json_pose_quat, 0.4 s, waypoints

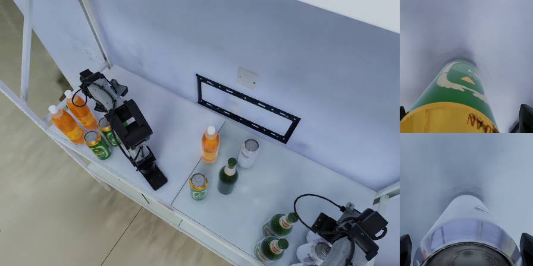R 334 -320 136, 30 6 -95, 22 -97 1, 90. L 30 550 134, 18 13 -98, 54 -84 -1, 91. Camera -83 -144 1029, 31 38 -87, 78 -63 0
{"right": {"position": [0.334, -0.320, 0.136], "rotation": [0.012, -0.981, -0.112, -0.156], "gripper": 0.090}, "left": {"position": [0.030, 0.550, 0.134], "rotation": [0.035, -0.954, -0.279, -0.106], "gripper": 0.091}}

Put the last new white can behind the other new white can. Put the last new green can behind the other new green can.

{"right": {"position": [0.342, -0.307, 0.170], "rotation": [0.037, -0.981, -0.101, -0.161], "gripper": 0.092}, "left": {"position": [0.062, 0.534, 0.184], "rotation": [0.002, -0.961, -0.211, -0.177], "gripper": 0.092}}
